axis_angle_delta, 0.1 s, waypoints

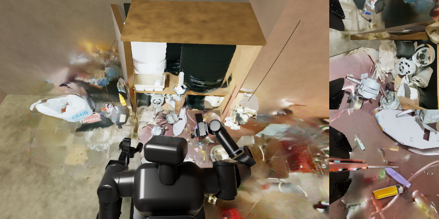R 435 -240 105, 25 0 -97, 6 -100 1, 22. L 376 228 181, 80 -11 -58, -15 -99 -2, 82. Camera -154 16 1389, 55 -1 -83, -3 -100 0

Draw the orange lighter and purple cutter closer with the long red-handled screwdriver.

right position: -1.2 -0.2 -2.2; rotation: 0.12 -0.89 0.45 7.6; gripper: 0.0
